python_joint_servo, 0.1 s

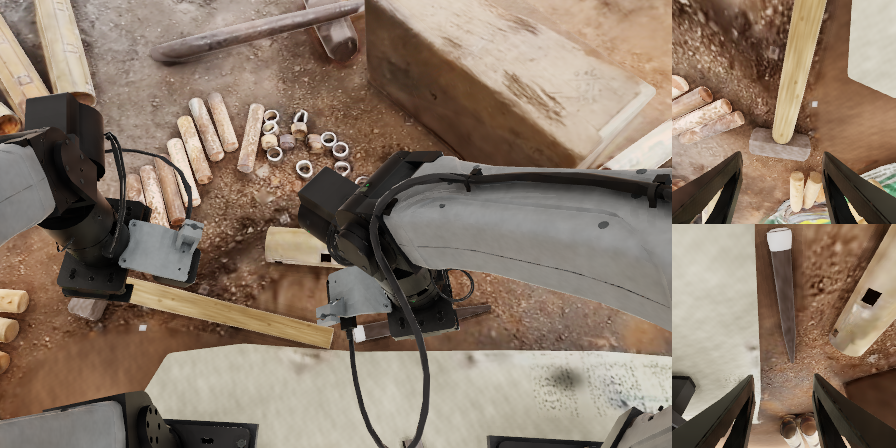R joints 52 102 58 -58 12 -46, 177 -61 118, 3 -28 -96, 99 15 -1, 48. L joints 14 81 39 -44 -7 106, 208 304 125, 5 14 -99, -100 2 -4, 64. Camera 16 26 666, 43 4 -90, 5 -100 -2
right.servo_j([0.905, 1.773, 1.006, -1.011, 0.204, -0.800])
right.gripper.move(0.048)
left.servo_j([0.251, 1.407, 0.689, -0.776, -0.125, 1.845])
left.gripper.move(0.064)

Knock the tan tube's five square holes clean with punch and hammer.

right.servo_j([0.947, 1.834, 1.052, -0.995, 0.223, -0.847])
right.gripper.move(0.045)
left.servo_j([0.237, 1.433, 0.664, -0.736, -0.166, 1.960])
left.gripper.move(0.063)
